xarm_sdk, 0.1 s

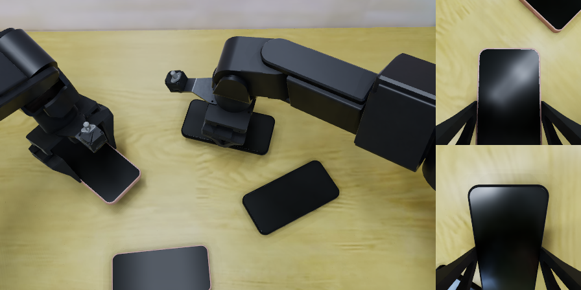R 502 -50 40, 2 6 -100, 93 -37 0, 73. L 453 172 59, -35 -31 -88, -68 73 2, 73. Camera 117 14 760, 43 -5 -90, -12 -99 0
right.set_servo_cartesian([501.7, -50.5, 39.8, -179.9, -4.0, 68.1])
right.set_gripper_position(620)
left.set_servo_cartesian([453.0, 172.4, 59.2, 178.9, -28.1, -136.3])
left.set_gripper_position(621)

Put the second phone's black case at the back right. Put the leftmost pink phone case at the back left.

right.set_servo_cartesian([519.2, -69.3, 52.8, -180.3, -4.5, 63.9])
right.set_gripper_position(278)
left.set_servo_cartesian([474.1, 176.3, 63.2, 179.7, -28.9, -125.7])
left.set_gripper_position(279)
